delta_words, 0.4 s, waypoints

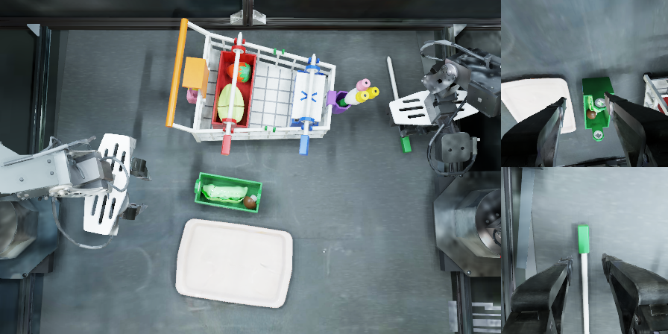R 328 805 180, 3 96 -27, -99 0 -13, 28. L -180 725 55, 21 98 -3, 16 -1 99, 40. Camera 862, 1 99 14, 100 -1 0

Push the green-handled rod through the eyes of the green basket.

R right 4 down 46 near 13 tipright 1 open 1 L right 0 open 1
